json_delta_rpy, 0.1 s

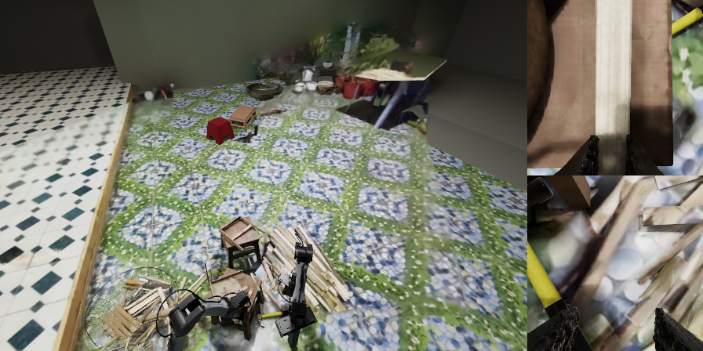R 248 -371 147, 32 34 -89, 71 -71 -2, 49. L 159 -52 285, 28 -28 -92, -69 -72 1, 19. Camera -474 53 1710, 74 -28 -61, -36 -93 0

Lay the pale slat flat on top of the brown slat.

{"left": {"position": {"x": -0.1, "y": -0.2, "z": -0.4}, "grip": 0.00}}
